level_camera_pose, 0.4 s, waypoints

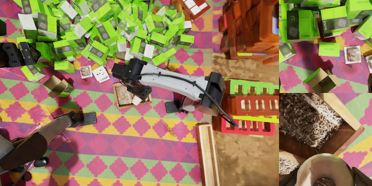R 46 611 47, 12 94 -32, 79 -28 -54, 56. L -384 428 172, -6 90 42, 99 0 14, 98. Camera 720, 7 99 9, 100 -7 0
R512653262512594468579472446056 L404607293494590542599500514098

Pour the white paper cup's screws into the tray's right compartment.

R510653263489586450577475441054
